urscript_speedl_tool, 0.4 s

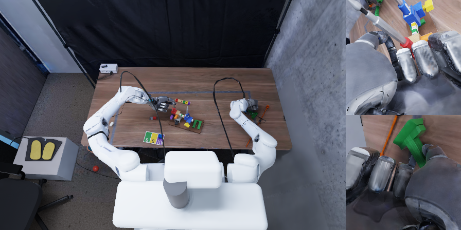R 549 1306 727, 43 84 -34, -71 7 -70, 15, tips -48 -153 236, -46 -176 237, -25 -147 137, -3 -149 133, 15 -155 126. L -8 1114 705, 98 5 -19, -5 100 -3, 0, tips -60 166 218, -65 171 223, -35 153 129, -16 156 127, 5 164 120. Camera 1321, -2 88 48, 100 2 0

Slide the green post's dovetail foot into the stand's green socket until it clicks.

speedl(in_tool([0.000, 0.000, 0.000, 0.00, 0.00, 0.00]), a=5) # right
rq_move(255) # right
set_thumb([0.000, 0.000, 0.000]) # right
set_index([0.000, 0.000, 0.000]) # right
set_middle([0.000, 0.000, 0.000]) # right
set_ring([0.000, 0.000, 0.000]) # right
set_little([0.000, 0.000, 0.000]) # right
speedl(in_tool([0.001, 0.002, -0.001, 0.00, 0.00, 0.00]), a=5) # left
rq_move(255) # left
set_thumb([0.000, 0.000, 0.000]) # left
set_index([0.000, 0.000, 0.000]) # left
set_middle([0.000, 0.000, 0.000]) # left
set_ring([0.000, 0.000, 0.000]) # left
set_little([0.000, 0.000, 0.000]) # left
